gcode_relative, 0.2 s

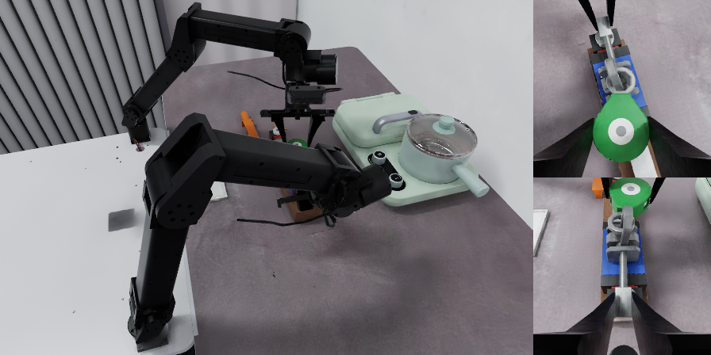R 367 -130 105, 4 75 -66, 100 -4 1, 15. L 381 -2 126, -14 -50 -86, -96 28 -1, 50. Camera 136 -619 687, 19 68 -71, 96 -27 -1

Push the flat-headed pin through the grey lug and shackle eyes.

T1 G91 G1 X0.0 Y-9.7 Z-0.6 A0.0 B0.0 C0.0 S0.0
T2 G91 G1 X-0.6 Y-0.5 Z-0.7 A0.1 B-0.1 C0.3 S38.2
